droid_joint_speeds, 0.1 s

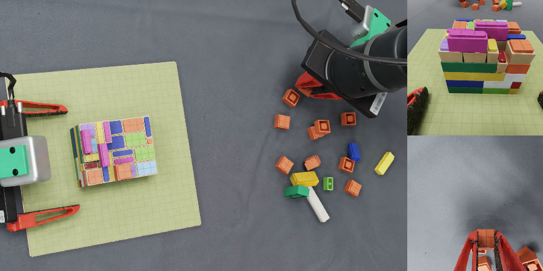R joints 20 139 -78 -20 -80 98, 440 -247 28, 2 0 -100, -55 -84 -1, 14. L joints 4 139 -81 -53 17 100, 356 57 9, 10 -93 -34, -99 -11 0, 98. Camera 303 190 704, 10 -39 -91, -5 -92 39

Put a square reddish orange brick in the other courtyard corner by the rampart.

[0.02, 0.00, 0.03, 0.01, -0.01, 0.01, 1.00, 0.00, 0.00, 0.00, 0.00, 0.00, 0.00, 0.00]
